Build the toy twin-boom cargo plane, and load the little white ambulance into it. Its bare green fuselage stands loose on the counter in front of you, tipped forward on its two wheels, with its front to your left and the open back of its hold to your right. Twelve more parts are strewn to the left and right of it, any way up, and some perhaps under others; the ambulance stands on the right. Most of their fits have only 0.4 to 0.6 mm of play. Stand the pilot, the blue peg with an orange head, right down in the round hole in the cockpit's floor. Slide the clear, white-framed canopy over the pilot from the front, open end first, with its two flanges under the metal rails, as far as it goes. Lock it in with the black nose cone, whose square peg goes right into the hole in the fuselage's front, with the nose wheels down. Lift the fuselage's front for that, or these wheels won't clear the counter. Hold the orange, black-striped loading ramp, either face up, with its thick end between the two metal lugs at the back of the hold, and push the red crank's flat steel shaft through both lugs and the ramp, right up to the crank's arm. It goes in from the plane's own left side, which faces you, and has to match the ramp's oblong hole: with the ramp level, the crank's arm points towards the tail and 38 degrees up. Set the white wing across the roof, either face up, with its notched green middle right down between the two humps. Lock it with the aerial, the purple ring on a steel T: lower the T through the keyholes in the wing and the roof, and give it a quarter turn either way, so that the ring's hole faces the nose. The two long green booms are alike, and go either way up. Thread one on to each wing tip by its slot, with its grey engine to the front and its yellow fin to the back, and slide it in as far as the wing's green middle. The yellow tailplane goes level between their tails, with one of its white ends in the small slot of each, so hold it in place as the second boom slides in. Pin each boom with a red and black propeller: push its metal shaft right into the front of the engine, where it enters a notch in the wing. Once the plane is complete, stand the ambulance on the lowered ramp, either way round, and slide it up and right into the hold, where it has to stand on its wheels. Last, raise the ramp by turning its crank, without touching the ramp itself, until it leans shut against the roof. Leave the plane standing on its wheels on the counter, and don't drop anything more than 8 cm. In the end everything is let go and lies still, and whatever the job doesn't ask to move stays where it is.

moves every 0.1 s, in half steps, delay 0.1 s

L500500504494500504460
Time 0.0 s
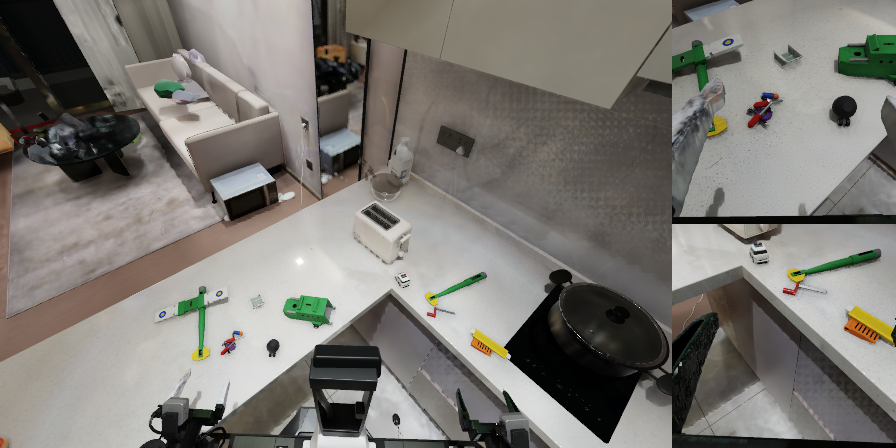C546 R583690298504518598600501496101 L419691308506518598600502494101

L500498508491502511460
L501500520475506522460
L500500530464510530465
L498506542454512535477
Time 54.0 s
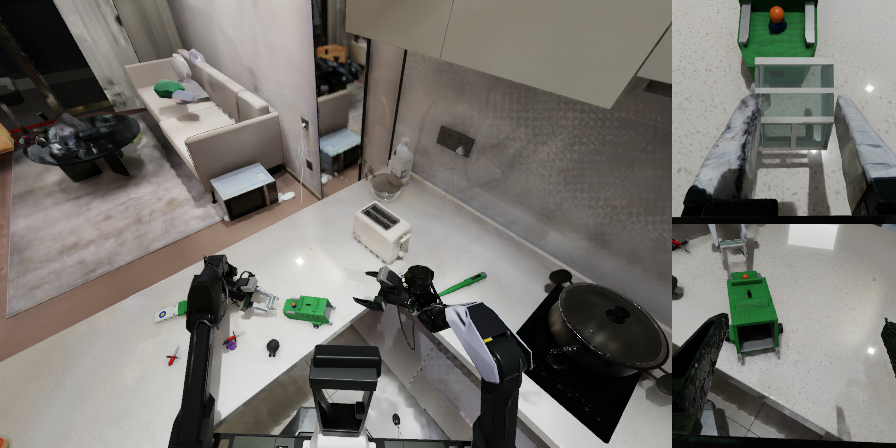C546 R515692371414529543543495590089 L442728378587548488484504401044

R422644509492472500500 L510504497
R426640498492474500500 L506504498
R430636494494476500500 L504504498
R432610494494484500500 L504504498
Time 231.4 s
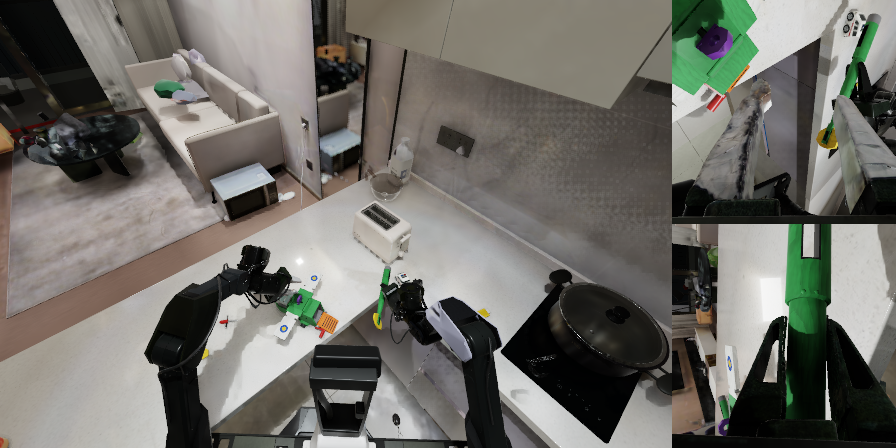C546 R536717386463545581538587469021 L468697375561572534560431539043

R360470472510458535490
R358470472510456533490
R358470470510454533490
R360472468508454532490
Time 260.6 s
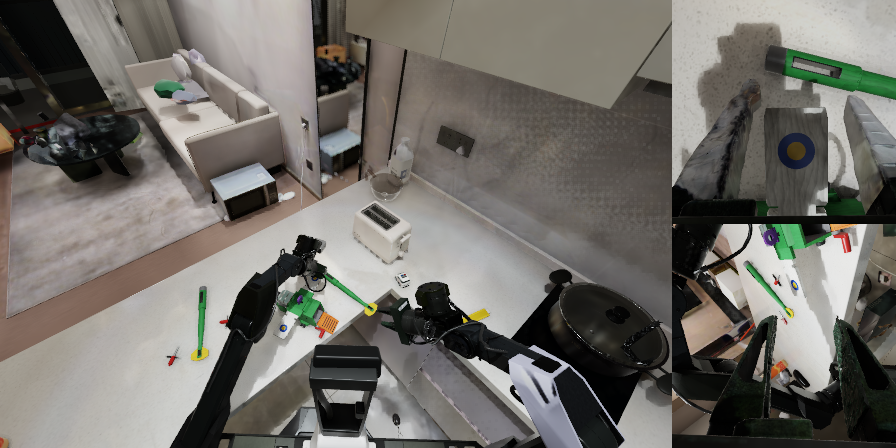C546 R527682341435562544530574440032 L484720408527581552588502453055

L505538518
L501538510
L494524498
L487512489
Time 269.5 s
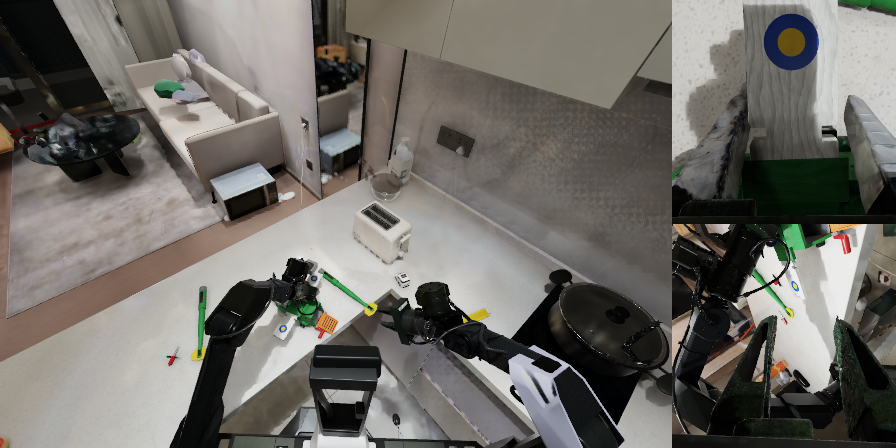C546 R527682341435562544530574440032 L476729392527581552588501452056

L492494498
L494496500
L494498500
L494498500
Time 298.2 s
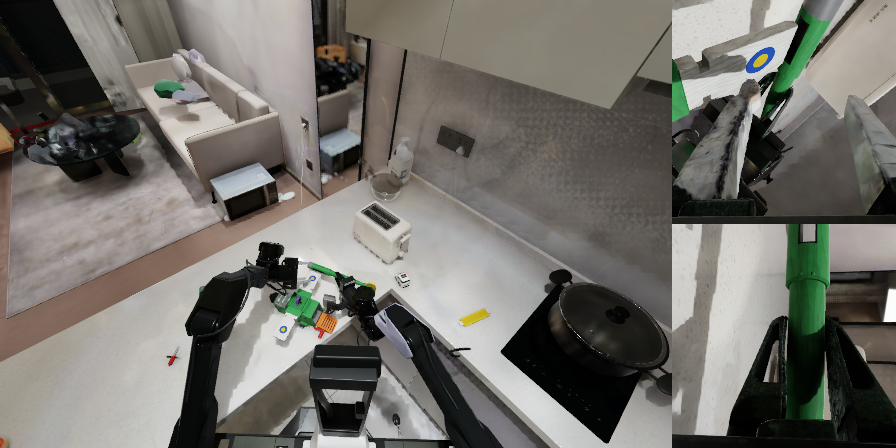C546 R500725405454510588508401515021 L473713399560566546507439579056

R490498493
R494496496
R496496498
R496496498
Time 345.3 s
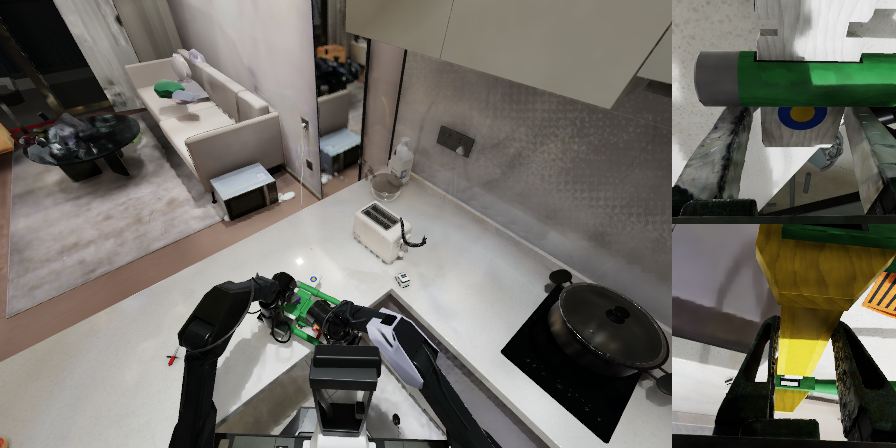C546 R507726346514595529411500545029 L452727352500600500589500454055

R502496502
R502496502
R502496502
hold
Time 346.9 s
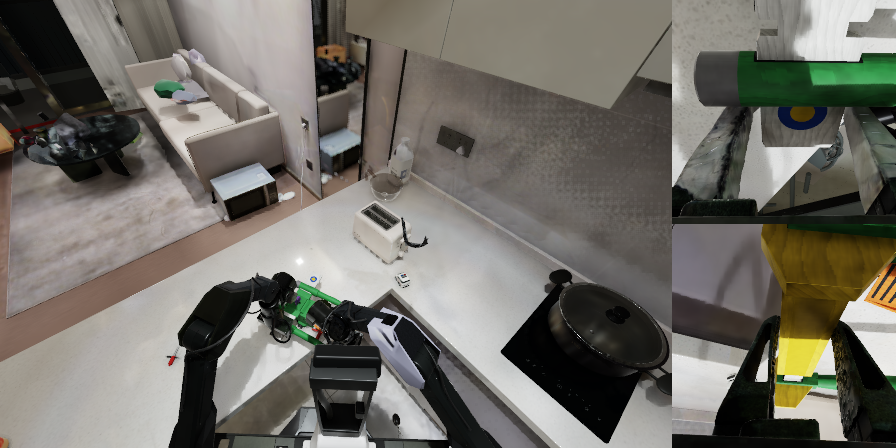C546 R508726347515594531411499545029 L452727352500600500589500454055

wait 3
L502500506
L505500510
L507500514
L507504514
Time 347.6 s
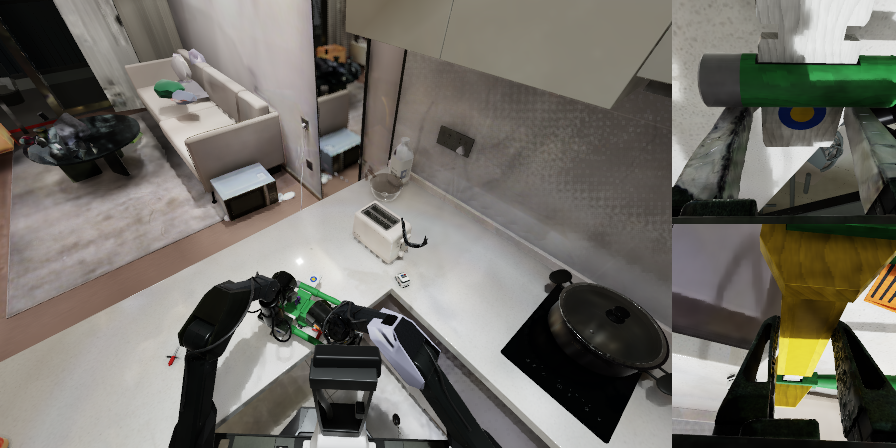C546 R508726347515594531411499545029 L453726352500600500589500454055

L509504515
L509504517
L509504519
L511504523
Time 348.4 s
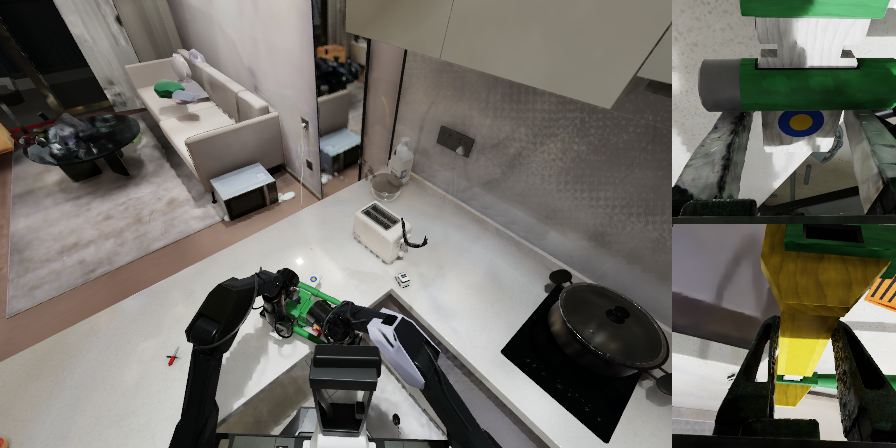C546 R508726347515594531411499545029 L453727354498600496589500454055

L509504517506500498500
L509504517506500498500
L509502515506500498500
L507502514506498498500
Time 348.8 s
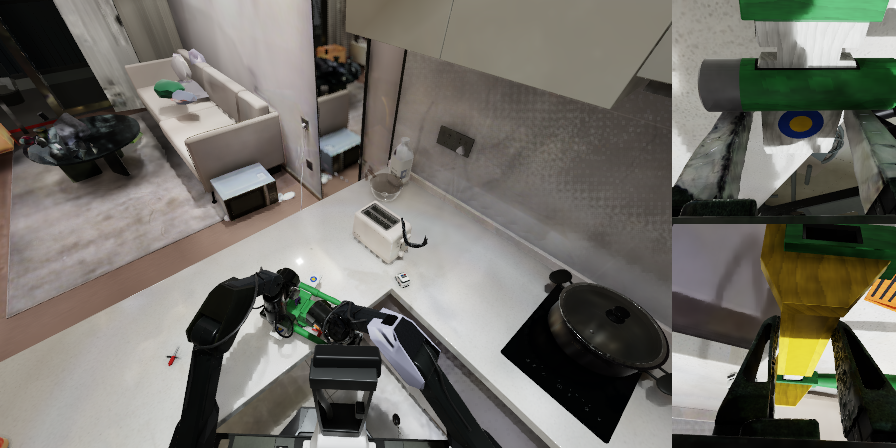C546 R508726347515594531411499545029 L453727354498600496588500453055

L507502514506498498500
L507504514
L507502514
L507502514
L507502514
L507502514
L507502514
L507502514
L507502514
L502502506
L500502500
L496500494
L493498488
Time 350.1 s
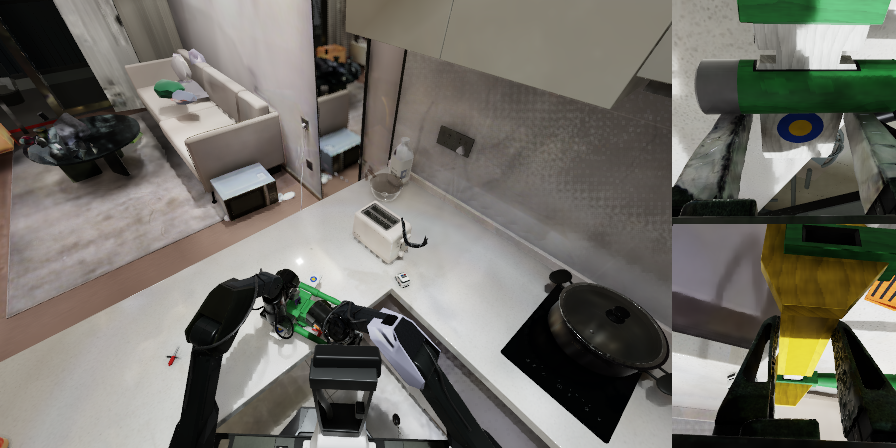C546 R508726347515594531411499545029 L454727354499600498589500453055

L493498488
L493496490
L494496492
L494496492
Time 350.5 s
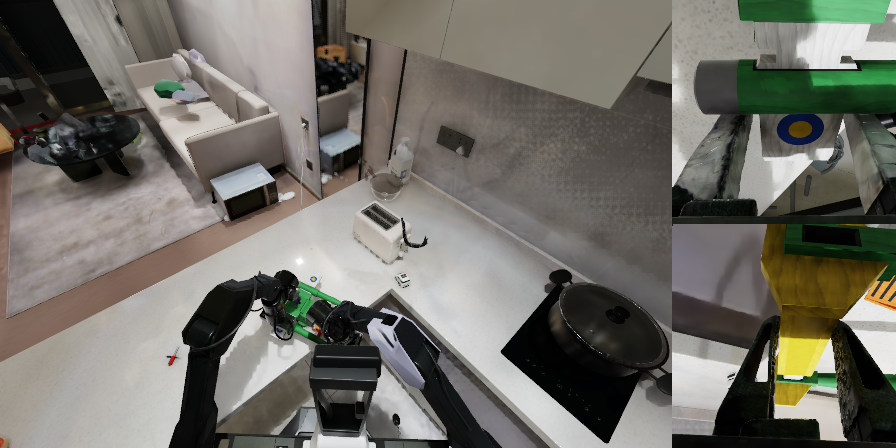C546 R508726347515594531411499545029 L454728354500600501589500454055

L493496490
L493496490
L496496492
L496500494
L498500496
hold
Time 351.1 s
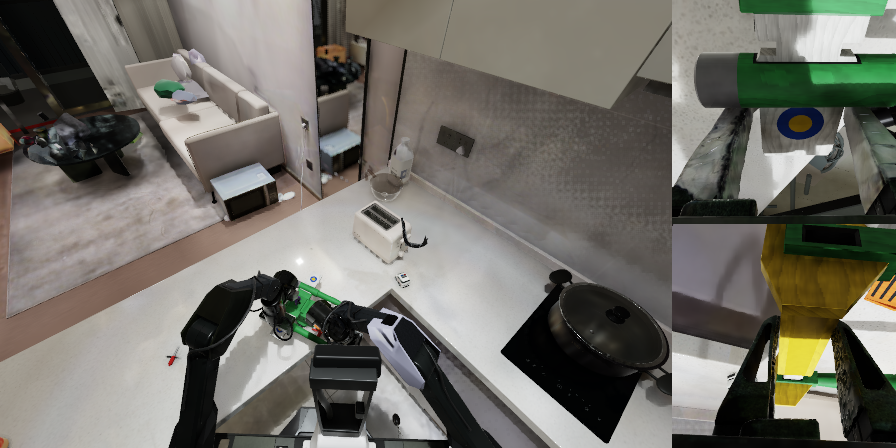C546 R508726347515594531411499545029 L453727353500600500589500454055

hold
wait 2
R500502500498500502490
R502502502494500502490
hold
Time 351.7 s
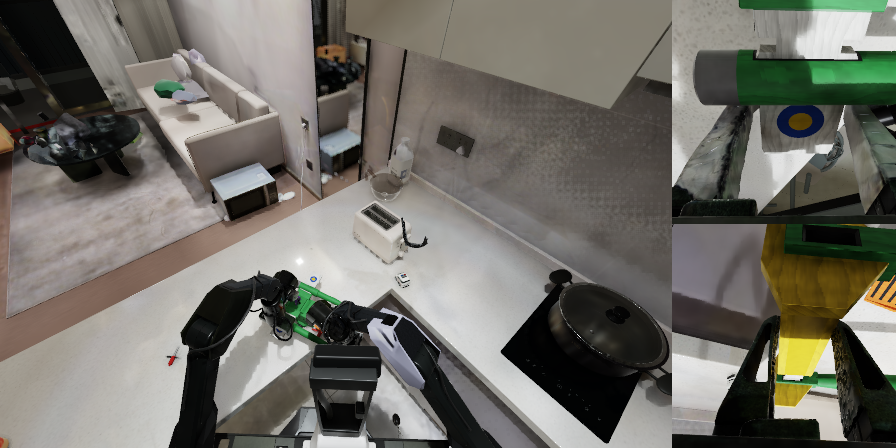C546 R508726346514594530411499545029 L453727353500600500589500454055

R502500504
hold
hold
hold
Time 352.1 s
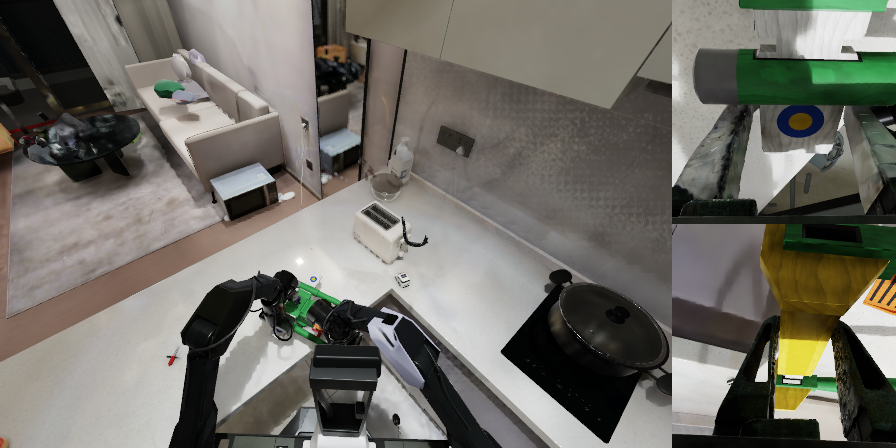C546 R508726346514595529411499545029 L453727353500600500589500454055

hold
hold
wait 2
L502500504
L505500510
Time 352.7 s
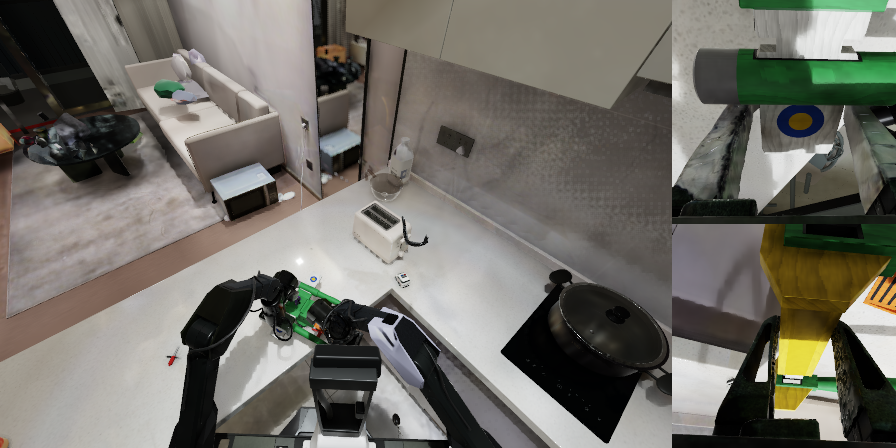C546 R508726347514595529411499545029 L453727353500600500589500454055

L507502514
L507506514
L507506512
L509506515
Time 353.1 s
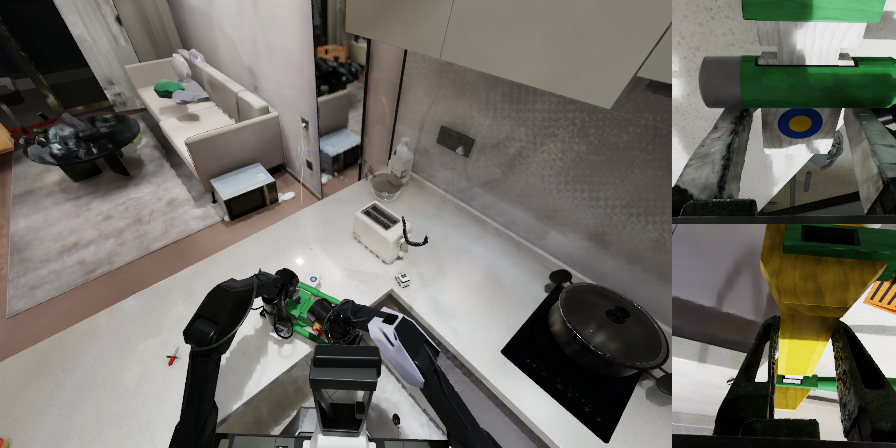C546 R508726347514595529411499545029 L454726354499600499589500454055

L509506515
L507506514
L507506514
L507506514
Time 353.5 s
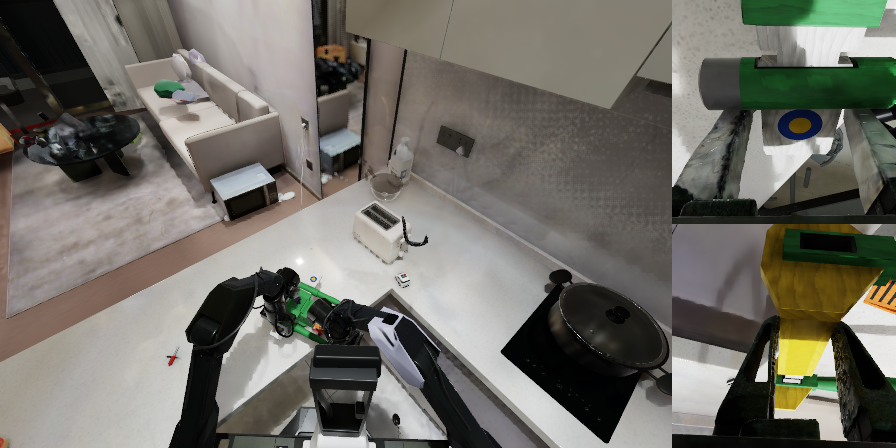C546 R508726347514595529411499545029 L454726355499600498589500454055

L507506512
L507506512
L507504512
L505504510
L502502504
hold
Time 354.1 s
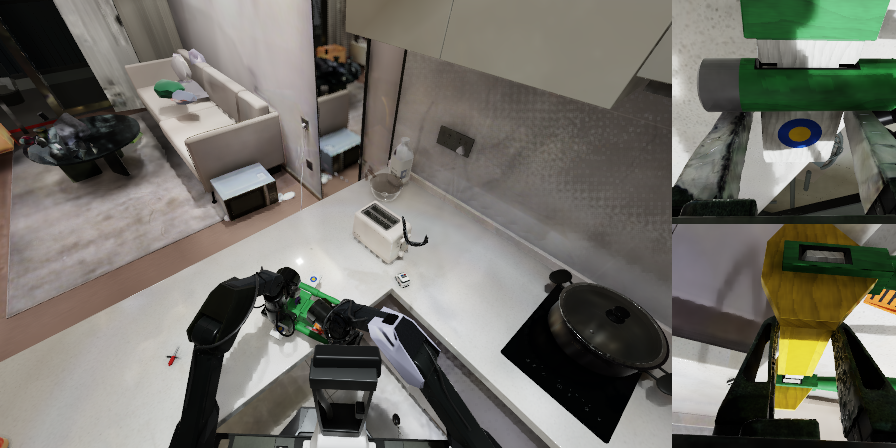C546 R508726347514595529411499545029 L454727356499600499589500454055

hold
hold
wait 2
L502498506
L507498512
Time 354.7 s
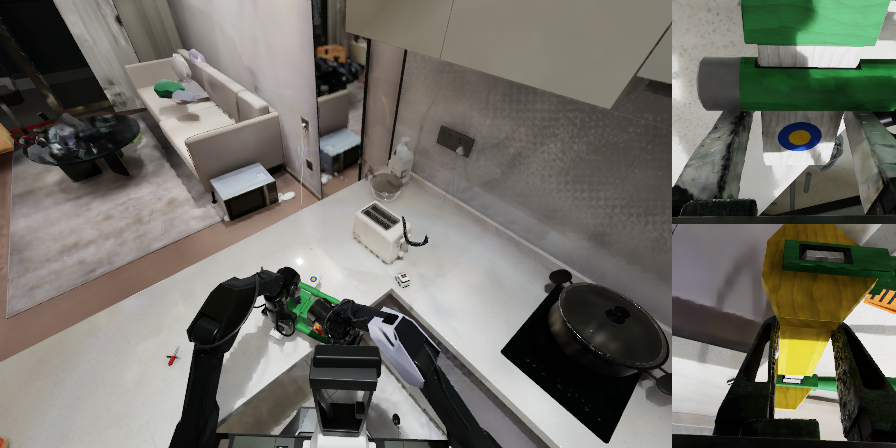C546 R508726347514595529411499545029 L455727356499600499589500454055

L509498517
L511498521
L511498519
L509496515
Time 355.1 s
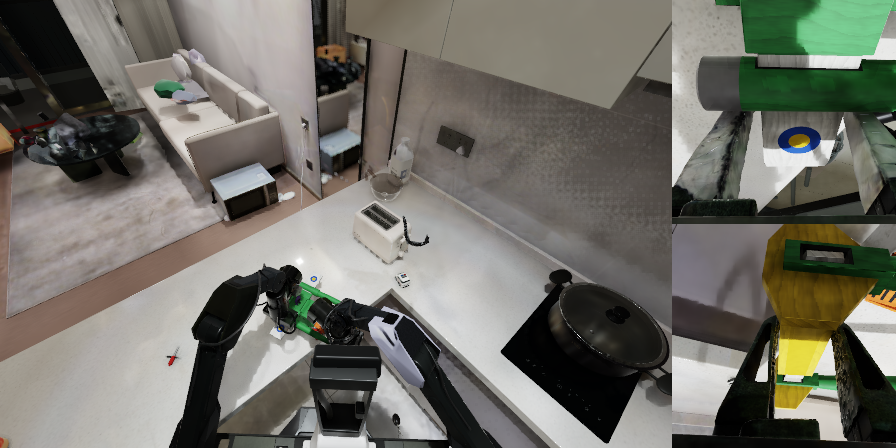C546 R508726347514595529411499546029 L455727357498600497589500454055

L507496512
L507496510
L507496510
L507496510
L507496510
L507496510
L507496512
L507496510
L507496510
L507496510
L507496510
L509496515
L511496519
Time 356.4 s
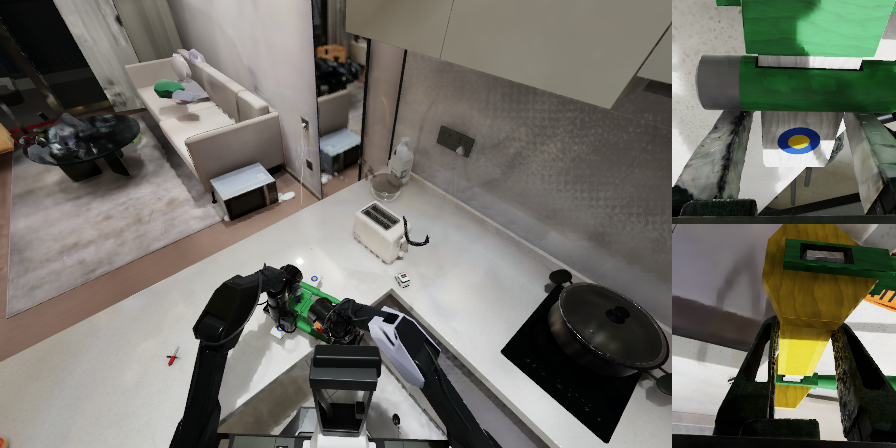C546 R508726347514595529411499546029 L455727358498600497589500454055

L513494523
L516494525506500496500
L515494523508500496500
L515494523508500496500
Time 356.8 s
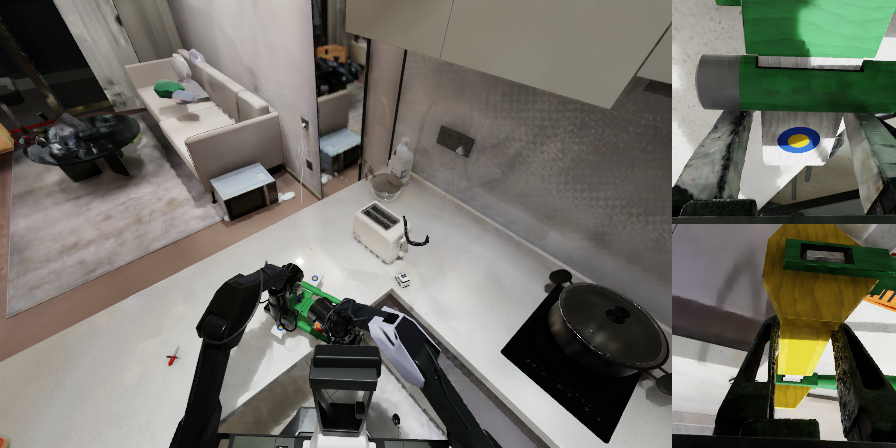C546 R508726348514595529412499547029 L455727358497600495588500453055

L513494521510498495500
L513494521510498493500
L513494521510498493500
L513494521510498493500
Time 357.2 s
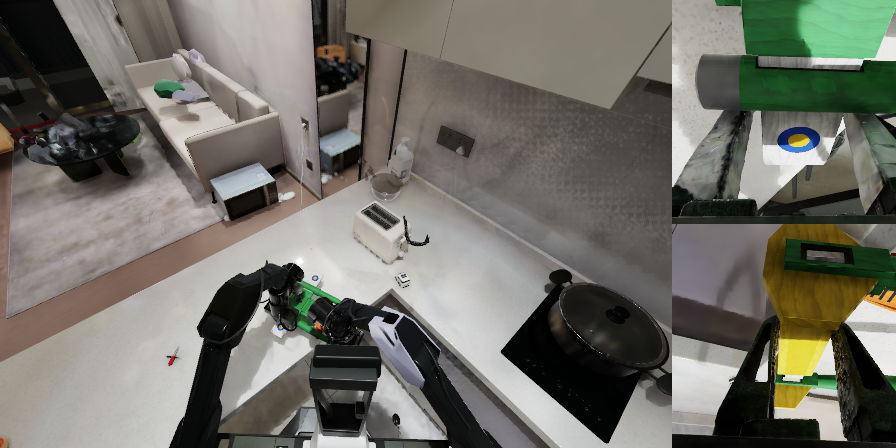C546 R508726348514595529412499547029 L455727358496600494588501453055

L513494521510498493500
L513494521510498493500
L513494521510498493500
L513494521510498493500
L513494521510498493500
L513494521510498493500
L513494521510498493500
L516494525510498493500
L518492529510498493500
L520492533510498493500
L522492535512498493500
L522492533512498493500
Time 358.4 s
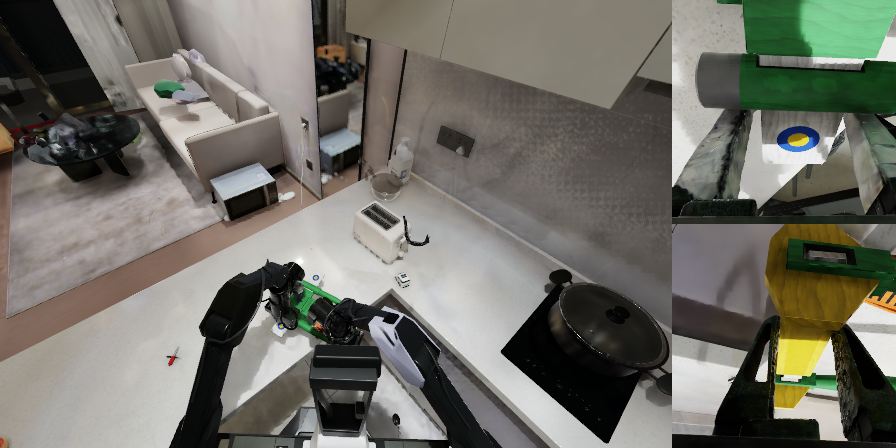C546 R508726348514595529411499546029 L456727359496600494588501453055

L520492527510498493500
L519492523510498493500
L517492521510498491500
L517492521510500491500
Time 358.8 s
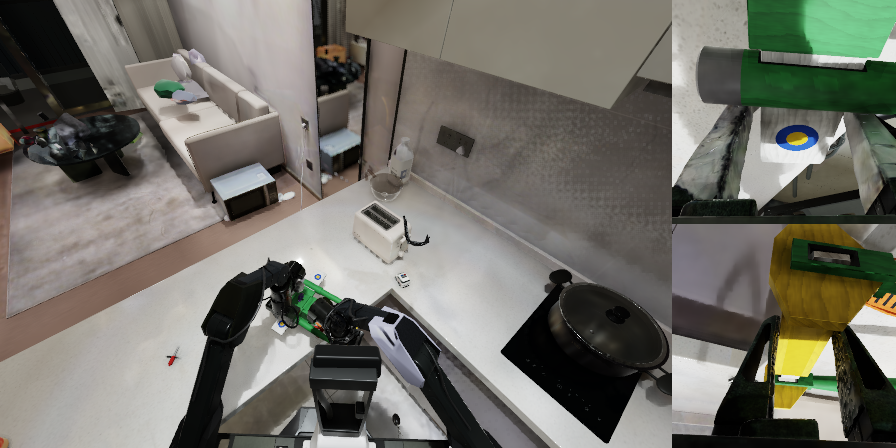C546 R508726348514595529411499546030 L456727360495600494588501453055

L517492521510500491500
L517492521510498491500
L517492521510498491500
L517492521510498491500
L517492521510498491500
L517492521510498491500
L517492521510498491500
L517492521510498493500
L520492525510498491500
L524492529510498491500
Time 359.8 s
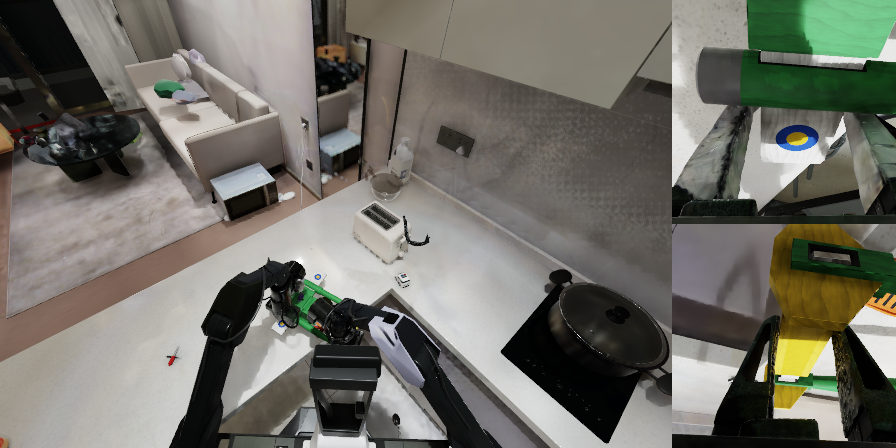C546 R508726348514595529411499546030 L456727360495600494588501453055

L526490533512498491500
L528490534512498491500
L526490531512498491500
L524490527512498491500
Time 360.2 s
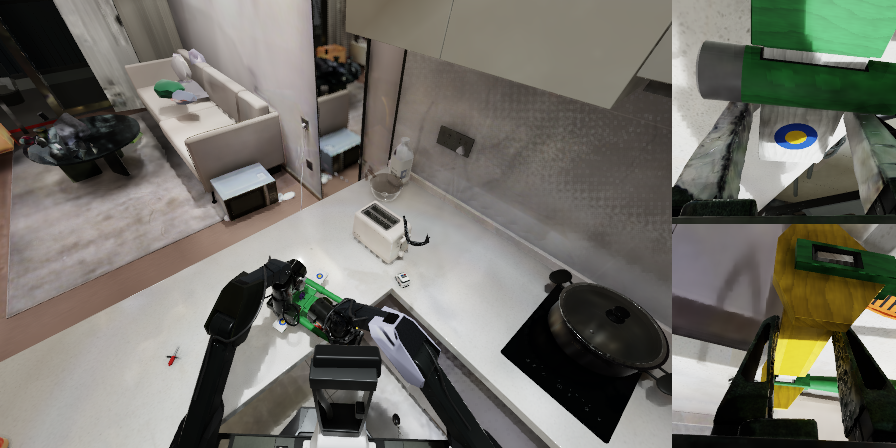C546 R508726348514595529411499546030 L456727362495600494588502453055

L523490523510498491500
L523490521510500491500
L523490521512500491500
L523490521511500489500
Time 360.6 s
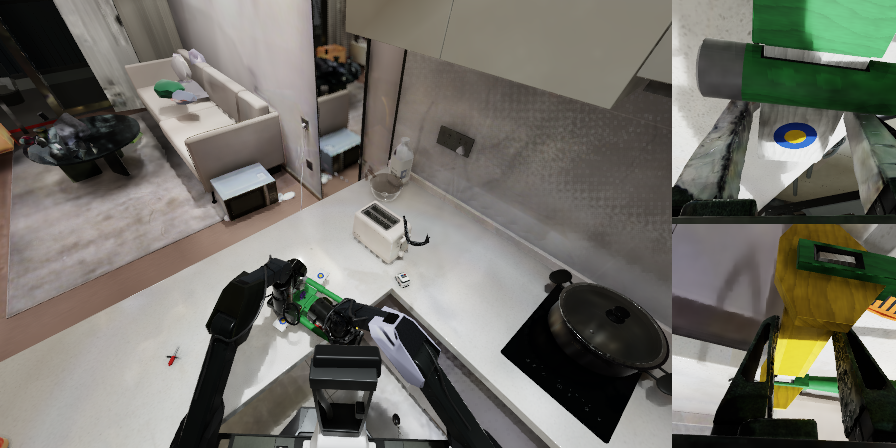C546 R508726348514595529411499546030 L457727362494600494588502453055

L523490521511500489500
L523490521512500491500
L523490521510498491500
L523490521510498491500
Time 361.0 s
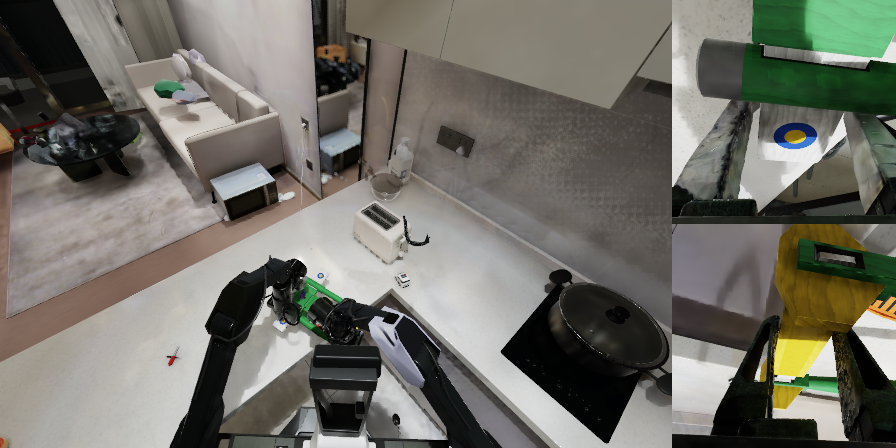C546 R508726348514595529411499546030 L457727362495600494588502453055

L523490521510500491500
L523490521512500491500
L523490521511500489500
L523490521511500489500
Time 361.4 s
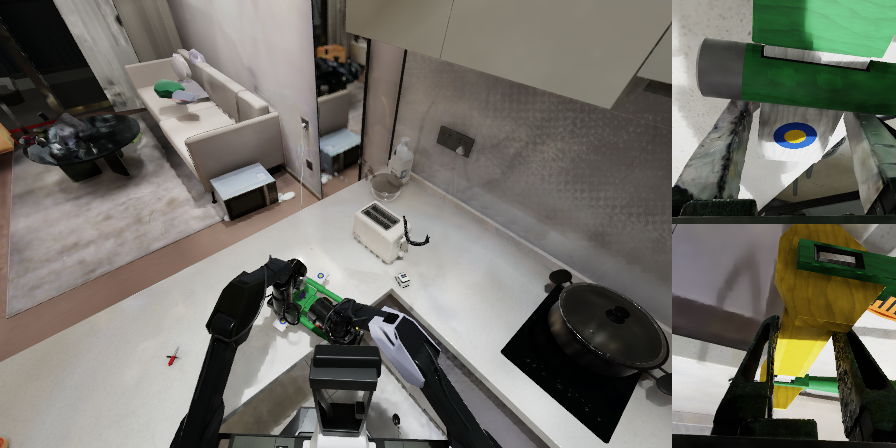C546 R508726348514595529411499546030 L457727362495600494588502453055

L523490521512500491500
L523490521510500491500
L523490521510500491500
L523490521510500491500
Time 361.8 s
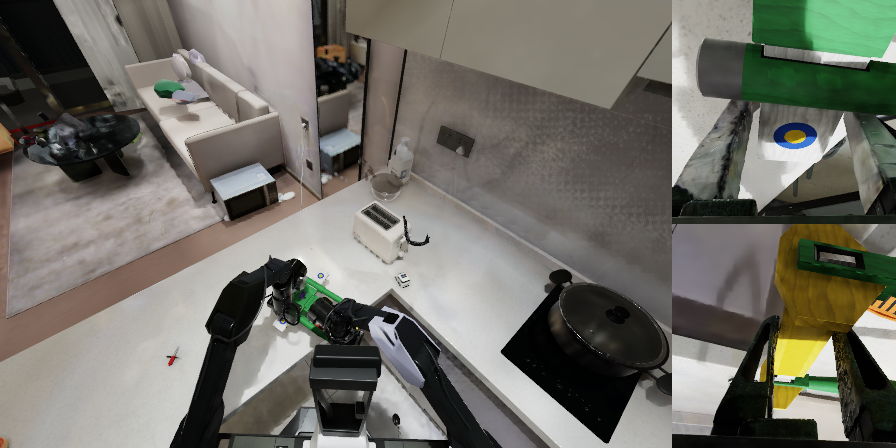C546 R508726348514595529411499546030 L457727362495600494588502453055

L510490507506500496500
L498490496500500500500
L498470496
L498452496
L500446498502508498500
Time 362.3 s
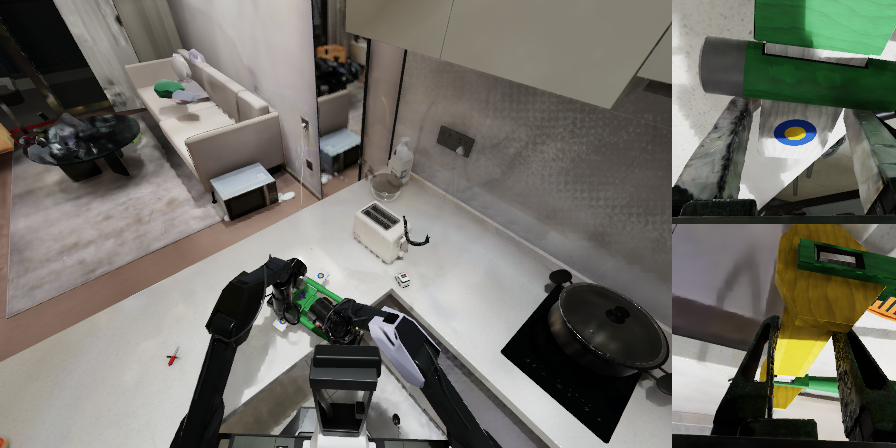C546 R508726347514595529411499546030 L457725363494600494588502453055

L502450496500516500500
L502470492498518500500
L497488486494516502500
L493498482494508504500
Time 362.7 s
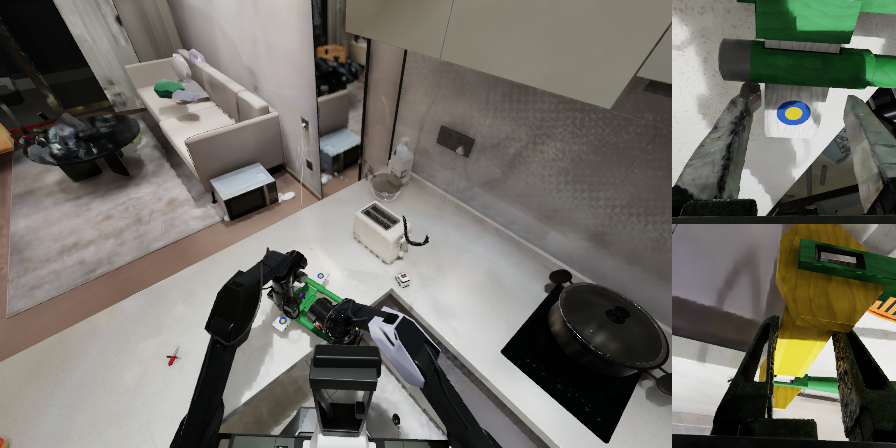C546 R508726347514595529411499546030 L458719365496600498584502446055

L491498483494504504500
L493496482492502502500
L493494482492502502500
L491494483494502502500
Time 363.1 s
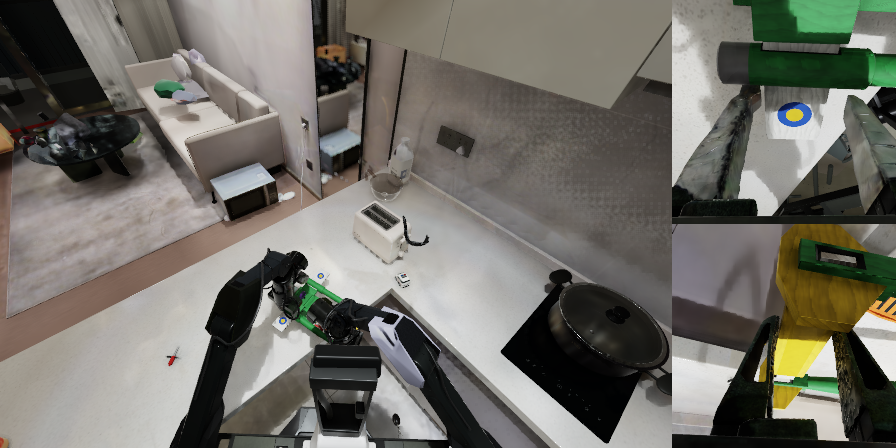C546 R508726347514595529411499546030 L458719365496600498583503444055

L491496483494502502500
L493494488
L498494494
L498496496
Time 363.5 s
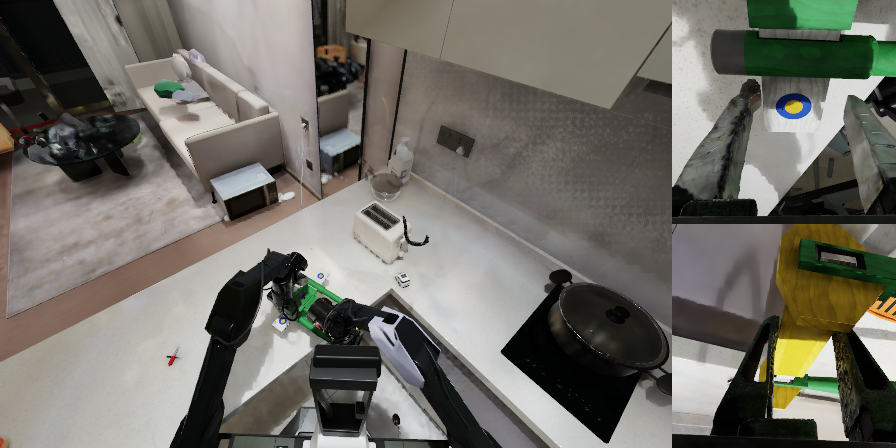C546 R508726347514595529411499546030 L457719363494600496582502444055

hold
hold
hold
hold
